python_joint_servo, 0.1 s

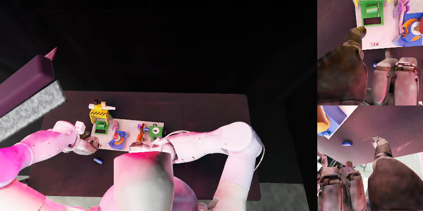R joints 105 -25 -42 111 -136 -21 -11, 290 95 120, 26 43 -86, -6 -89 -46, 66, tips -60 -51 201, -57 -130 203, -28 -74 101, -8 -76 93, 11 -84 84. L joints 146 -46 -87 108 135 -44 -17, 384 279 134, 66 -27 -70, -68 -60 -42, 59, tips -55 61 198, -54 132 198, -28 79 96, -7 80 91, 12 87 82. Camera 74 -35 1201, 41 -1 -91, -3 -100 0
right.servo_j([1.825, -0.436, -0.725, 1.943, -2.371, -0.372, -0.189])
right.gripper.move(0.066)
right.move_thumb(-0.060, -0.051, 0.201)
right.move_index(-0.057, -0.130, 0.203)
right.move_middle(-0.028, -0.074, 0.101)
right.move_ring(-0.008, -0.076, 0.093)
right.move_little(0.011, -0.084, 0.084)
left.servo_j([2.545, -0.795, -1.522, 1.881, 2.348, -0.760, -0.304])
left.gripper.move(0.059)
left.move_thumb(-0.055, 0.061, 0.198)
left.move_index(-0.054, 0.132, 0.198)
left.move_middle(-0.028, 0.079, 0.096)
left.move_ring(-0.007, 0.080, 0.091)
left.move_little(0.012, 0.087, 0.082)

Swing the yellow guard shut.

right.gripper.move(0.069)
right.move_index(-0.057, -0.129, 0.203)
left.servo_j([2.500, -0.910, -1.584, 1.896, 2.394, -0.756, -0.379])
left.gripper.move(0.062)
left.move_thumb(-0.056, 0.060, 0.198)
